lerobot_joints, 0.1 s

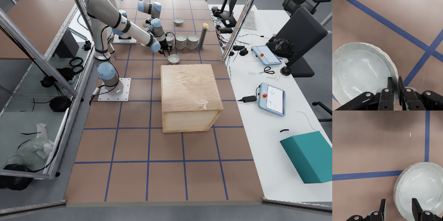R joints 117 -74 120 -151 -99 -63, 452 -32 89, 30 0 -96, 96 1 30, 40. L joints -92 -86 -135 -63 81 -122, 292 184 80, -25 -15 -96, 82 49 -29, 10. Camera 415 -1128 997, 2 48 -88, 100 -1 2
{"right_j1.pos": 117.4, "right_j2.pos": -74.2, "right_j3.pos": 119.9, "right_j4.pos": -151.3, "right_j5.pos": -98.6, "right_j6.pos": -63.5, "right_grip.pos": 45, "left_j1.pos": -91.9, "left_j2.pos": -85.8, "left_j3.pos": -134.9, "left_j4.pos": -63.2, "left_j5.pos": 80.8, "left_j6.pos": -121.8, "left_grip.pos": 11}

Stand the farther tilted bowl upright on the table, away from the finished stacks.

{"right_j1.pos": 117.4, "right_j2.pos": -74.2, "right_j3.pos": 119.9, "right_j4.pos": -151.3, "right_j5.pos": -98.6, "right_j6.pos": -63.5, "right_grip.pos": 46, "left_j1.pos": -92.5, "left_j2.pos": -88.4, "left_j3.pos": -135.9, "left_j4.pos": -60.0, "left_j5.pos": 81.2, "left_j6.pos": -122.4, "left_grip.pos": 0}
